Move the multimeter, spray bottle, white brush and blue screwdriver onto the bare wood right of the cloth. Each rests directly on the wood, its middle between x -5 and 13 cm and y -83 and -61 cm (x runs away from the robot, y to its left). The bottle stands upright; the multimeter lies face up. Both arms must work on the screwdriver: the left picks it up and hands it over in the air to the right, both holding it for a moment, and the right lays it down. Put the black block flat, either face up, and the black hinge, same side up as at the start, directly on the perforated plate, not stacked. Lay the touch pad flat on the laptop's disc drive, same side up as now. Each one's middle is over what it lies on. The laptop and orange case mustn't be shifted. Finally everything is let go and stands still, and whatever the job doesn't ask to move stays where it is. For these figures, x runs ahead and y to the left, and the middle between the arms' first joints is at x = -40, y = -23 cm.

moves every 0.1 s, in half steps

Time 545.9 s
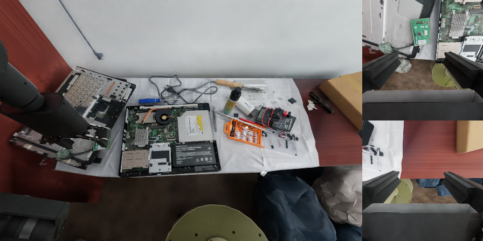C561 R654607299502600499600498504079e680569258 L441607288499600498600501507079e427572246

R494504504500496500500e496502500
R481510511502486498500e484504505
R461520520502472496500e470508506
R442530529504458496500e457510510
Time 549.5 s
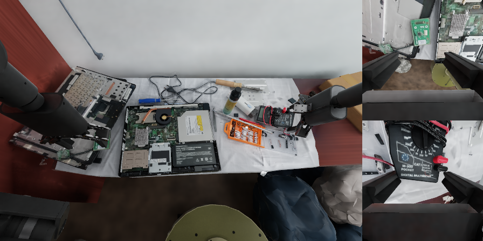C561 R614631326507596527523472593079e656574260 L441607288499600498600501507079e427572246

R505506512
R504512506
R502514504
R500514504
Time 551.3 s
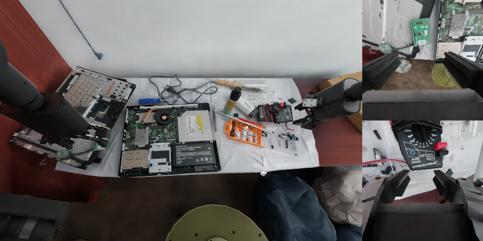C561 R617625327508596527526472593048e658572262 L441607288499600498600501507079e427572246

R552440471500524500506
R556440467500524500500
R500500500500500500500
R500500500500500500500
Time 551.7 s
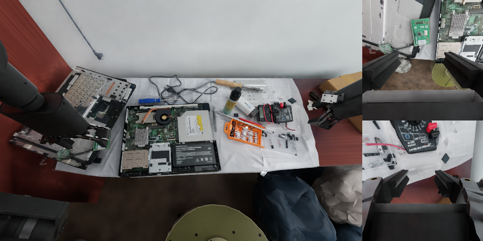C561 R625617323511596525537472589053e662570263 L441607288499600498600501507079e427572246

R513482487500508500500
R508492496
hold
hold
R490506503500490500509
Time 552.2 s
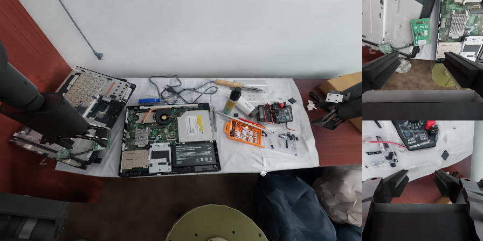C561 R627615322512596525539472588053e662570263 L441607288499600498600501507079e427572246

R482510505500482500509
R480510505500482500507
R484508503500486500500
R486508503500486500509
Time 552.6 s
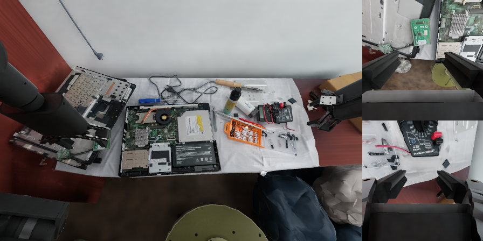C561 R623617323508596527527472592060e662570263 L441607288499600498600501507079e427572246

R486506503500486500509
R488506503500488500508
R490506503500488500500
R490506501500490502500
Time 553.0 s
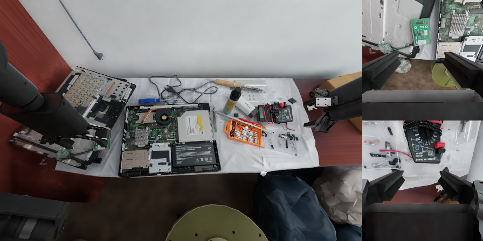C561 R619618323505596527517472595068e663570262 L441607288499600498600501507079e427572246

R490506501498492500500
R492504502498494500500
R494502502500494500509
R494502502500492500509
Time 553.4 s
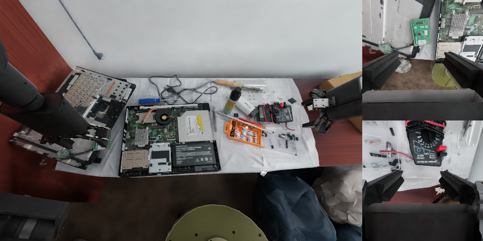C561 R618619324504596527513473595070e663570262 L441607288499600498600501507079e427572246

R494504502500494500507
R494504502500494500500
R494502502
R496502502500496500500
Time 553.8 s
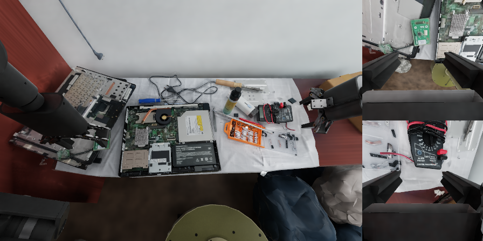C561 R617620324503596527508473596075e663570262 L441607288499600498600501507079e427572246

R496502502
R496502500500496500500
R496502500500494500500
R496502502
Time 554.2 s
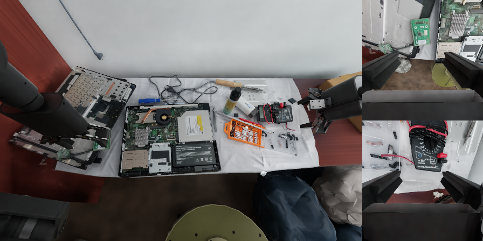C561 R616620324502596527505473596075e663570262 L441607288499600498600501507079e427572246

R496502502500496500500
R496502502
R496502500500496500500
R496502500
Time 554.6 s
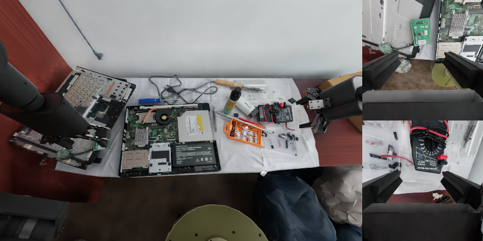C561 R615621324501596527502473596075e663570262 L441607288499600498600501507079e427572246

R498502502500496500500
R496502502
hold
hold
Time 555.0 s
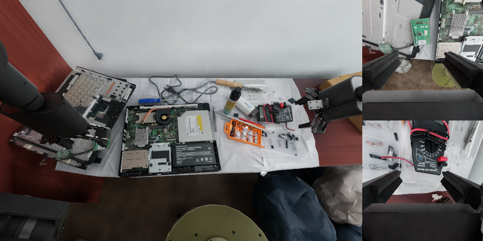C561 R614621324500596527501473596075e663570262 L441607288499600498600501507079e427572246

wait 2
R500508508
R499516516
R499518520
R499516516500498500500
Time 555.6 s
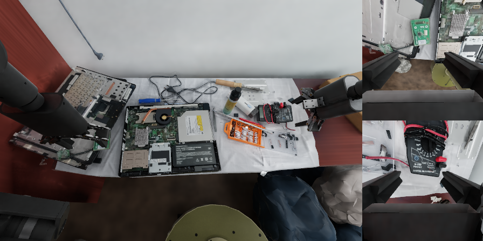C561 R614624328500596527500473596075e662570262 L441607288499600498600501507079e427572246

R499518510
R499520510
R500520508
R500518506
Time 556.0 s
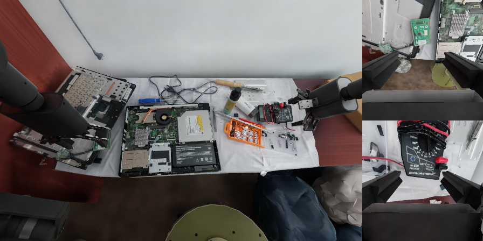C561 R614628330500596527500473596075e661571262 L441607288499600498600501507079e427572246

R500516506
R500512508500498500500
R499508510500496500500
R499504510500496500500
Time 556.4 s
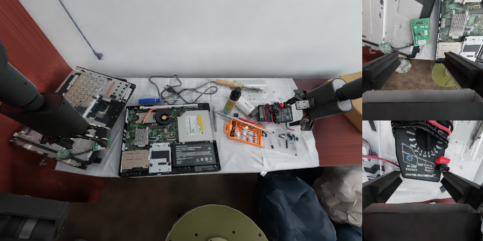C561 R614631332500596527498473596075e661571262 L441607288499600498600501507079e427572246

R499502510500496500500
R499502510500494500500
R499502510
R500502508500498500500
